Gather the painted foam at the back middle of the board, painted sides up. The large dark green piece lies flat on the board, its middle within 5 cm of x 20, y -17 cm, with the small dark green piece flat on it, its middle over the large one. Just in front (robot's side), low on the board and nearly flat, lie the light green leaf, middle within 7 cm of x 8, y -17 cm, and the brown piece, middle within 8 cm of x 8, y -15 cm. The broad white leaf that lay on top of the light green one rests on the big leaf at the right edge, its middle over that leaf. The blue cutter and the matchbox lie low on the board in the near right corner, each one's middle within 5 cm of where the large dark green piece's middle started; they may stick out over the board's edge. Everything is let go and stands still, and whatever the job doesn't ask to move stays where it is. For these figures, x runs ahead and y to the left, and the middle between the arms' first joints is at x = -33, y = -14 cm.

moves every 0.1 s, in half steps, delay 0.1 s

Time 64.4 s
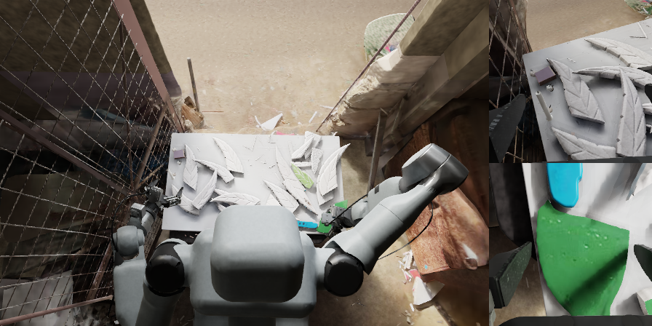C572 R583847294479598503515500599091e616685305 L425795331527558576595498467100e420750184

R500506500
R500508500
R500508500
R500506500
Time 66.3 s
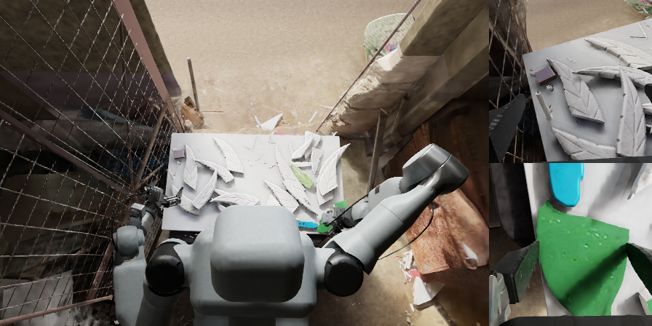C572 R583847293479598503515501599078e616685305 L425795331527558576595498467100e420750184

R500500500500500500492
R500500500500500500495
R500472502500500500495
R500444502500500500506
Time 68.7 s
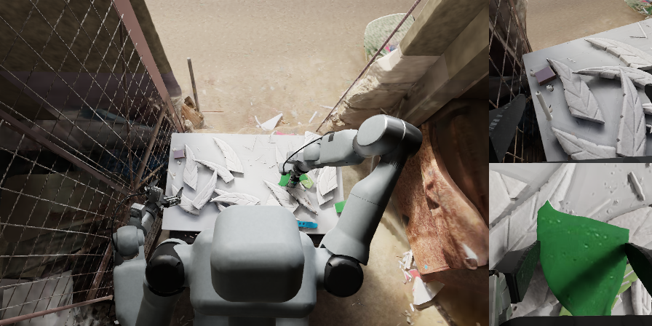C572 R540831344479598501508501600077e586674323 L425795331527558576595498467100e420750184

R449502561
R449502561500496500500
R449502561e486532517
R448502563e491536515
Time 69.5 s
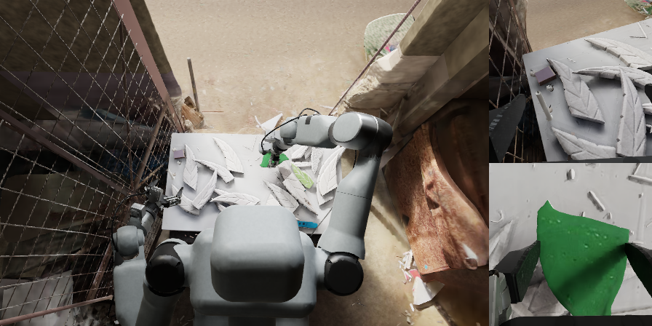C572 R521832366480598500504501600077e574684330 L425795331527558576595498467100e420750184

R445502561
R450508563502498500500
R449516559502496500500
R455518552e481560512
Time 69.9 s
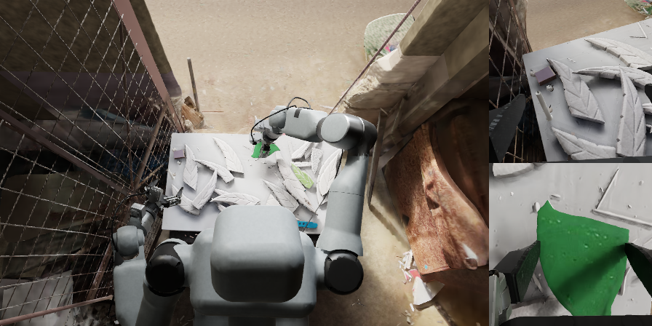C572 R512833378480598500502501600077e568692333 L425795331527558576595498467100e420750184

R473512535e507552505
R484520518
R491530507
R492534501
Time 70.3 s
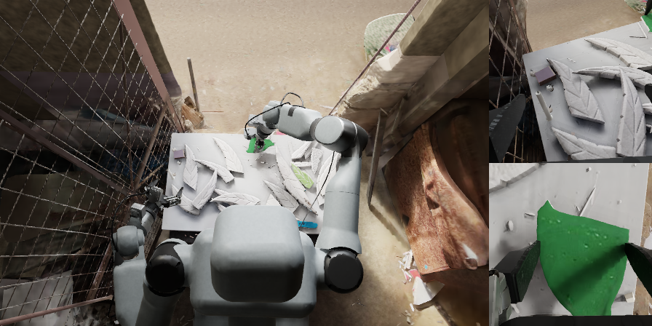C572 R507837384479598500502500600077e566701335 L425795331527558576595498467100e420750184

R494528503e510540499
R498522504e516538499
R492516501
R492512501
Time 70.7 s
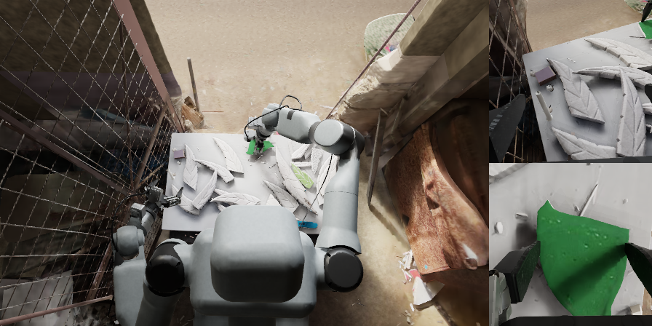C572 R507843384480598500501500600077e567707335 L425795331527558576595498467100e420750184

R496512502
R494512501
R494512501e508524497
R494510501e510524497
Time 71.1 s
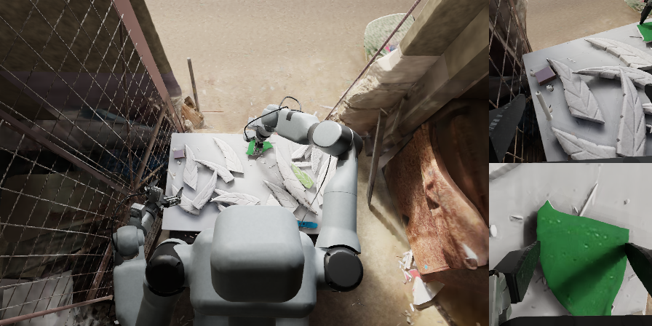C572 R506845385480598500501500600077e567710335 L425795331527558576595498467100e420750184

R496506498
R498502500
hold
hold
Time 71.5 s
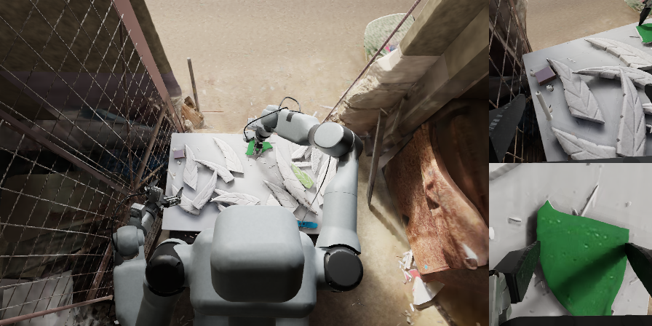C572 R506846385479598500501500600077e568712334 L425795331527558576595498467100e420750184

R498502498500500500514
R498502498500500500512
R500500500500500500508
hold
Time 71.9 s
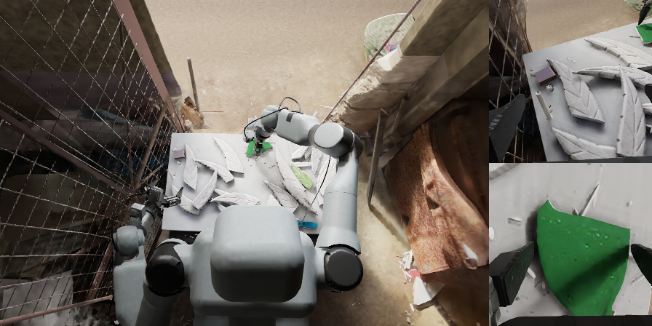C572 R506846384479598500501500600087e568712334 L425795331527558576595498467100e420750184

hold
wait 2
R498470500
R498442500
R510424479
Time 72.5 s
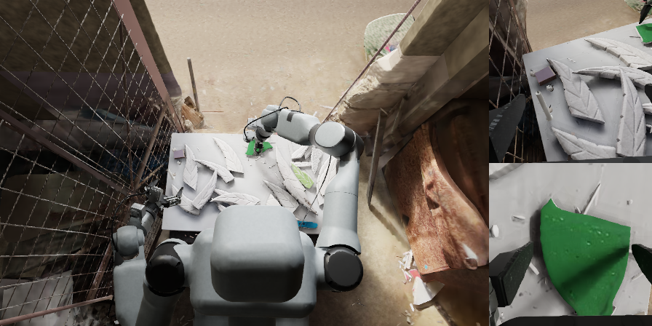C572 R506843384480598500501500600088e570710334 L425795331527558576595498467100e420750184

R526424451
R534456433498500502500
R530484429
R533500423498502502500
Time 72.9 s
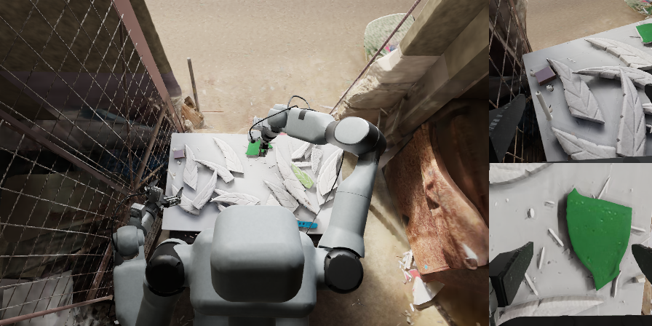C572 R512831377479598501502499600088e580698331 L425795331527558576595498467100e420750184

R537500426
R537500426
R537500428e532470481
R538502430498500500500e528468481
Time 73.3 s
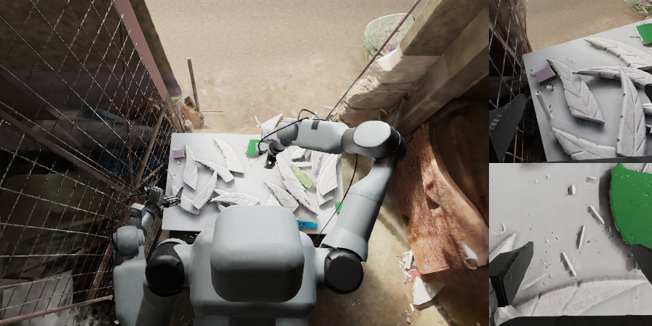C572 R519831363478598501503499600088e591695326 L425795331527558576595498467100e420750184

R540502430
R540502430498502500500
R538500430
R538500430e530476475
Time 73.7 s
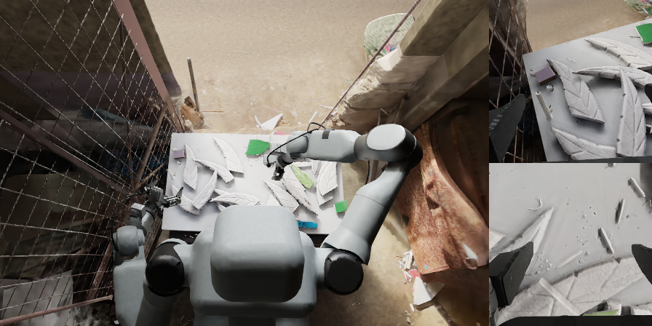C572 R527832351478597501504499600088e598690322 L425795331527558576595498467100e420750184

R537500428498502500500e526474475
R539500428
R539500428
R538500430498502502500
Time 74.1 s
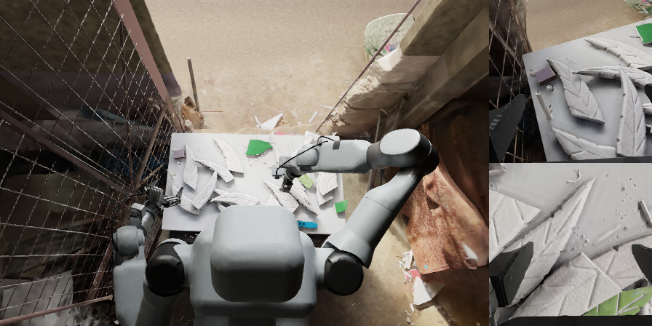C572 R535832338478598502506500600088e605687316 L425795331527558576595498467100e420750184

R536500430
R538500430e529484467
R536498430e525482470
R540500432500502500500
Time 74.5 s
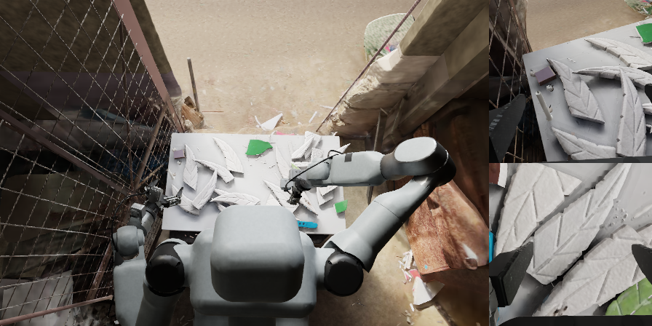C572 R542832325477597502506500600088e613685309 L425795331527558576595498467100e420750184

R538500430
R535500428498504502500
R536502430
R538506432
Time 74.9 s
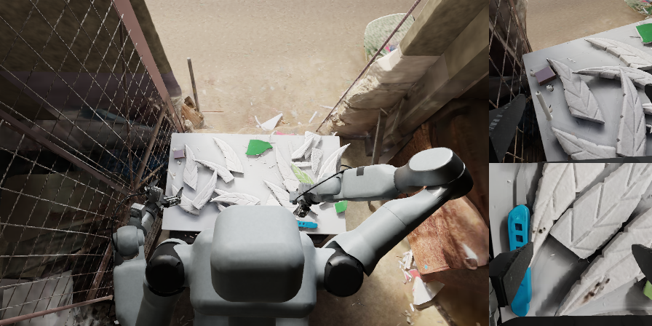C572 R550832312476597503508499600088e619684301 L425795331527558576595498467100e420750184

R534506437
R522504456
R517502466e505492487
R517504470e505492489
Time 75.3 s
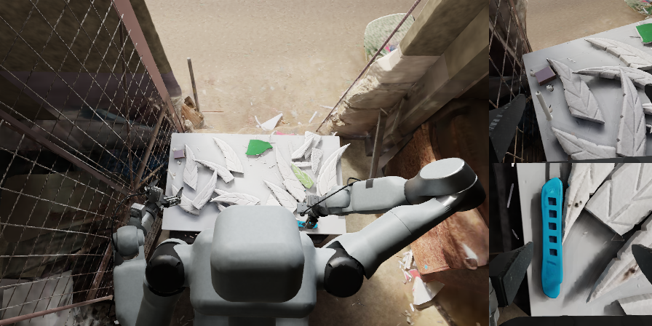C572 R556833302476597502508500600088e624683294 L425795331527558576595498467100e420750184

R517504468498502500500
R514504473
R510502479
R508502483
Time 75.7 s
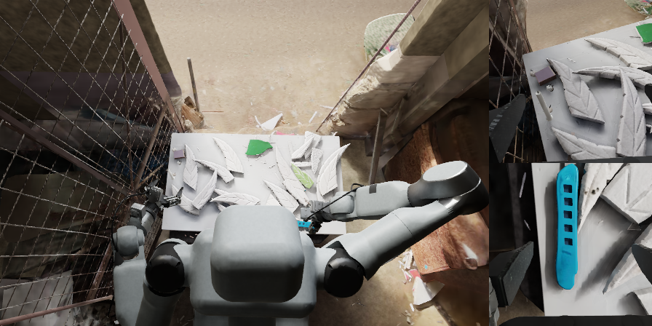C572 R559834297476597502509500600088e625683292 L425795331527558576595498467100e420750184

R507502487
R507502487
R507502487
R505502487
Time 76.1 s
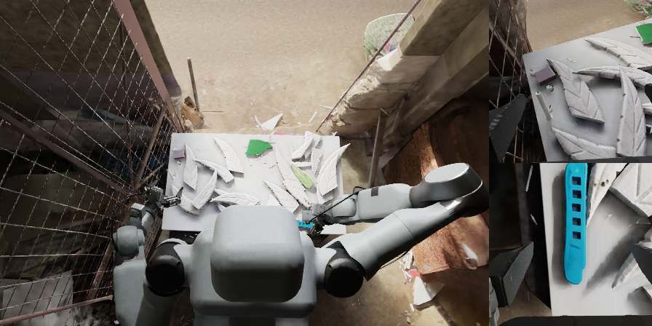C572 R560834294476597502509500600088e626682291 L425795331527558576595498467100e420750184

R505500489
R503500492
hold
hold
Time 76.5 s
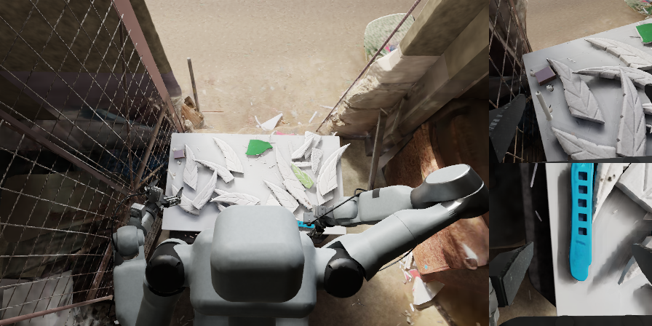C572 R561834293476597502509500600088e626682290 L425795331527558576595498467100e420750184

hold
R500504500500502502495
R500510500500502502495
R504514500500500500492
R500512502500500500492
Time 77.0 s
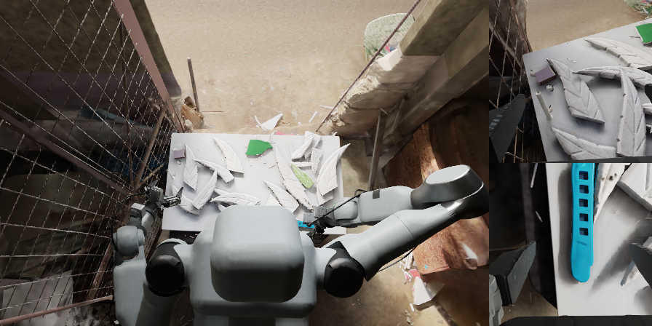C572 R561835292475597502510501600083e627683290 L425795331527558576595498467100e420750184

R500508504500500500492
R500508504500500500492
R500510502500500500492
R500512502500500500492
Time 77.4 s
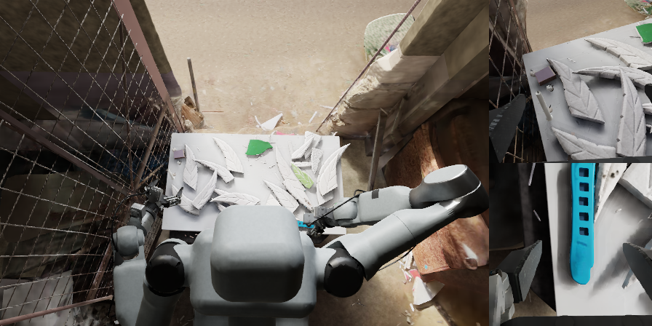C572 R561837293475597502510501600073e627685291 L425795331527558576595498467100e420750184

R500512502500500500492
R500508504500500500492
R500508504500500500492
R500510504500500500492
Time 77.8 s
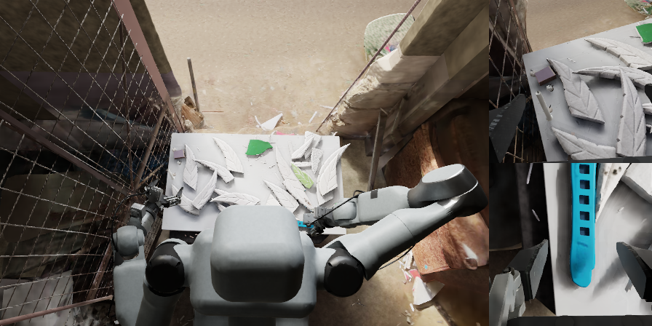C572 R561839293475597502510501599063e627687292 L425795331527558576595498467100e420750184

R500512502500500500492
R500512502502500500492
R500508502502500500492
R500508500500500500492
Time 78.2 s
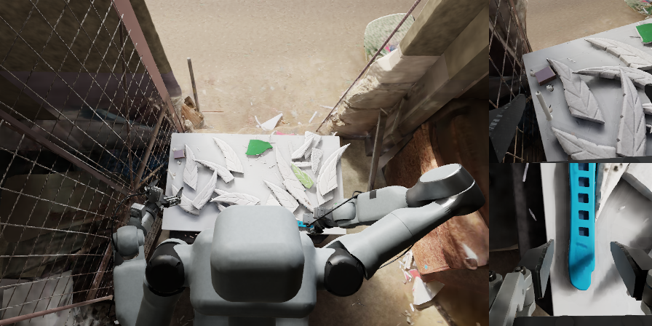C572 R562841293475597502510500599053e627689292 L425795331527558576595498467100e420750184

R500510502500500500492
R500508504500500500492
R500510504500500500494
R498512502
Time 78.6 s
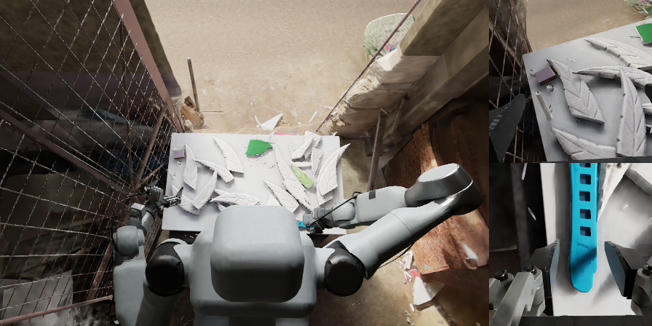C572 R562843293475597502510500599043e627691293 L425795331527558576595498467100e420750184

R498508502
R500508502
R500510502
R500510502
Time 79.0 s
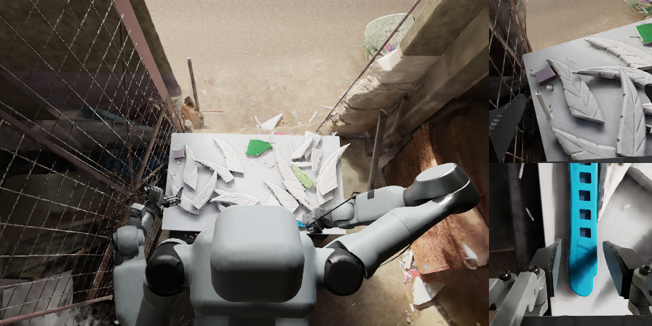C572 R562845293475597502510500599041e626692294 L425795331527558576595498467100e420750184

R498504502
hold
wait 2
R498500502500498500494
R500500502500500500494
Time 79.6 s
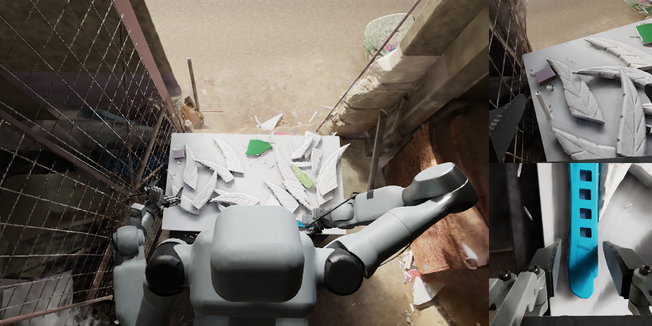C572 R562845293475597502510500599040e626693295 L425795331527558576595498467100e420750184

R500500502500500500488
R500500500500500500488
R500500500500500500488
R500500500500500500488
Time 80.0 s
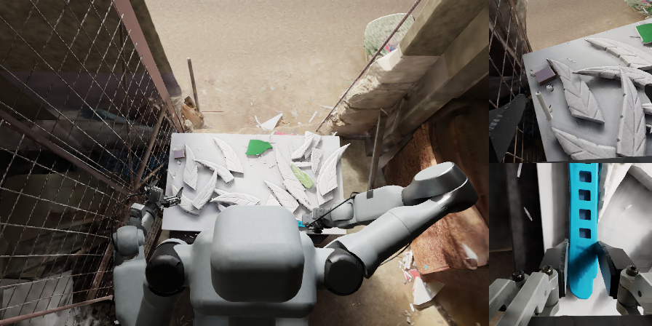C572 R561845293476597502510500600028e626693295 L425795331527558576595498467100e420750184

R500500500500500500488
R500500500500500500494
R500500500500500500494
R500500500500500500494
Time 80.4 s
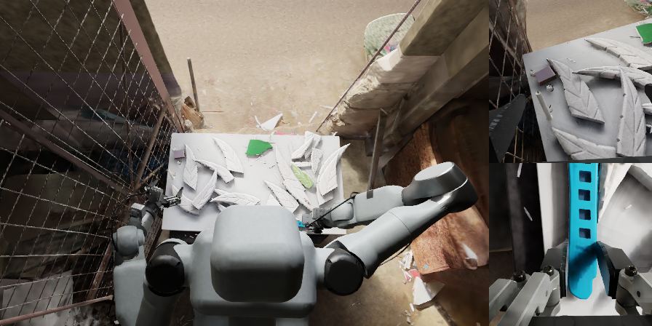C572 R561845293476597502510500600027e626692294 L425795331527558576595498467100e420750184

R500500500500500500504
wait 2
R502472500
R502442500
R528426495
R553424491500498500500
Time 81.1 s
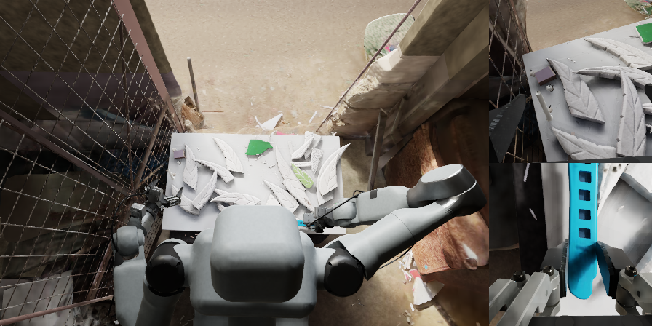C572 R562838293475597502509500600027e627686291 L425795331527558576595498467100e420750184

R571454487
R575482489502498498500
R581496484e484462496
R583500486500498498500e484468501
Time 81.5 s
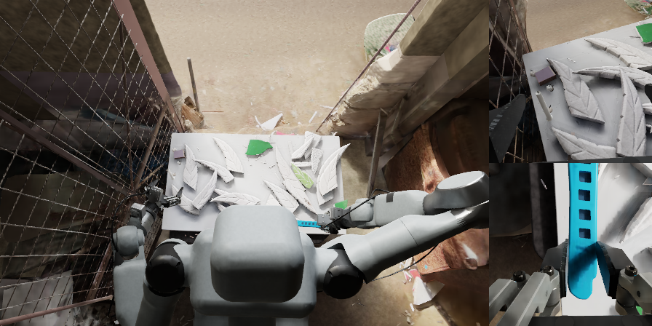C572 R574830290474597502508500600027e626672283 L425795331527558576595498467100e420750184

R583502486
R583504486500498496500
R581514486
R577524487500498498500
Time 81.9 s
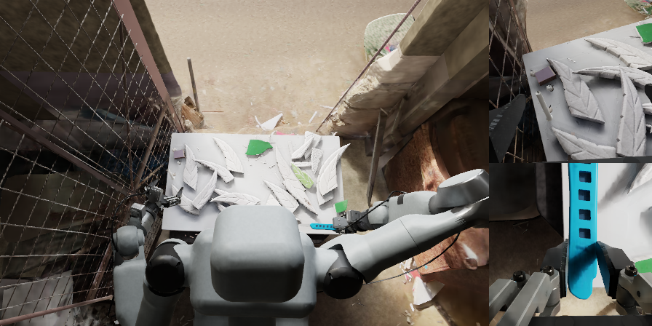C572 R589830288475597502506500600027e624669282 L425795331527558576595498467100e420750184

R567528486
R543518490
R522524494
R508532495
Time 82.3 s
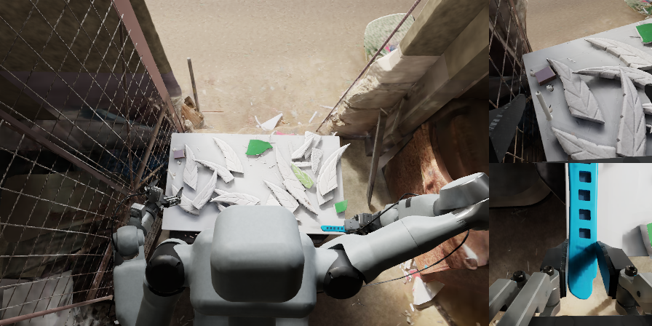C572 R600835286475597502505500600027e626672281 L425795331527558576595498467100e420750184

R506534497e513534505
R504528502e509528507
R504522502
R504518500
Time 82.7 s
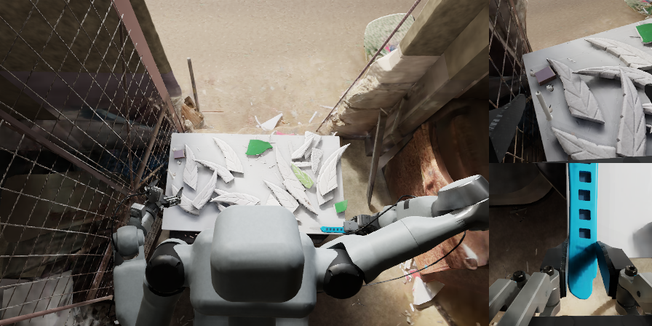C572 R600841286475597501505500600027e629677282 L425795331527558576595498467100e420750184

R504516498
R504514498
R502512500
R502512500
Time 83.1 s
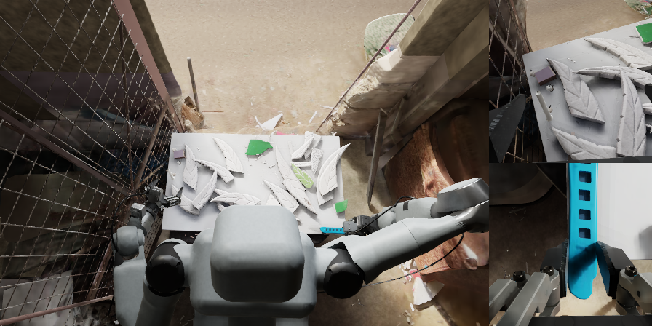C572 R601844285475597501505500600027e630680281 L425795331527558576595498467100e420750184

R502512500
R504508498
R504502500
hold
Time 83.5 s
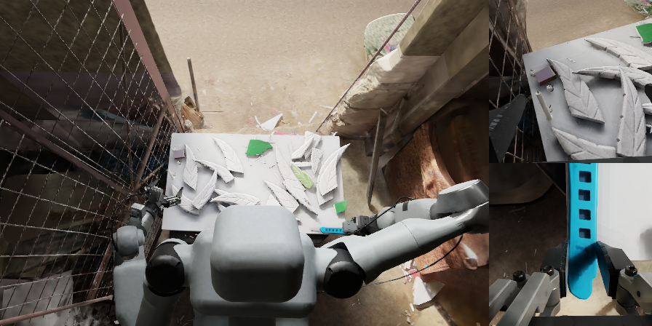C572 R601845285475597501505500600027e631682280 L425795331527558576595498467100e420750184

hold
hold
R502500500498498500532
R500500500498498500532
R500500504500500500525
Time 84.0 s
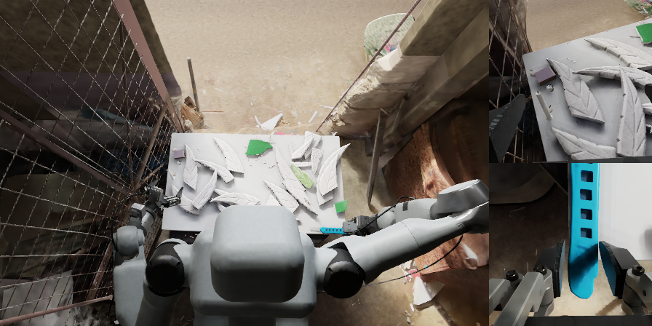C572 R601845285475597501505501600043e631682280 L425795331527558576595498467100e420750184

R500500500500500500508
hold
hold
hold
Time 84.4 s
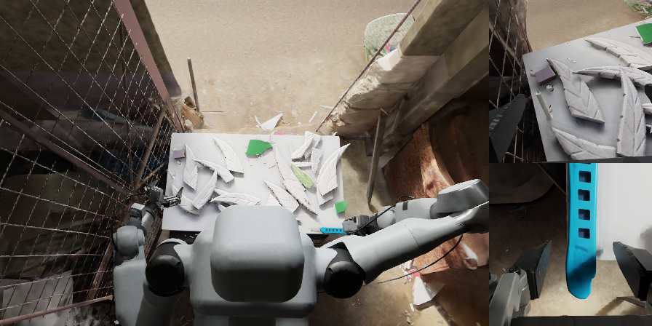C572 R601845286475597501505501600059e630681281 L425795331527558576595498467100e420750184

hold
R500470500
R500440500
R500430524502490498500
R500436544502482498500
R498464566502476498500
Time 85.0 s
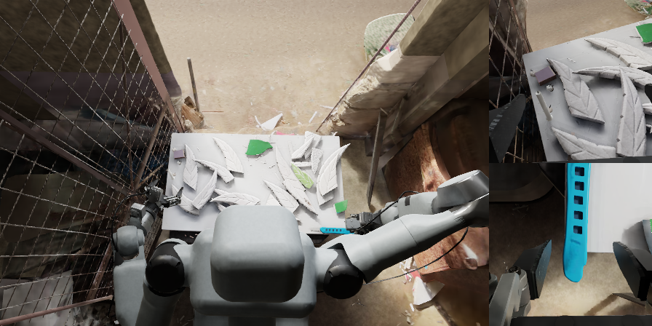C572 R601835288476597499500501600059e625672284 L425795331527558576595498467100e420750184

R499492570502474498500
R500504566502476498500e480506540
R502502540500486498500e483504532
R501504532500488498500
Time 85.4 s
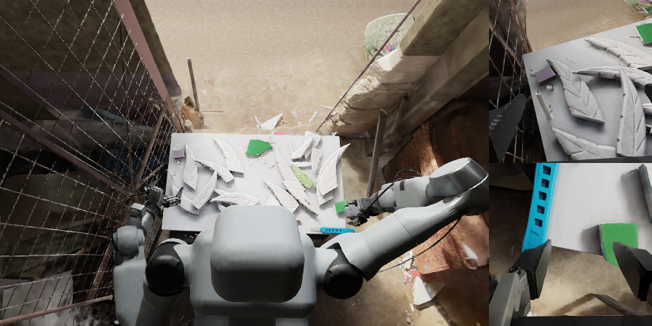C572 R601832300478597496484500599059e621669290 L425795331527558576595498467100e420750184

R499506530500488500500
R499506534502488500500
R500506526500490498500
R500504520500492498500
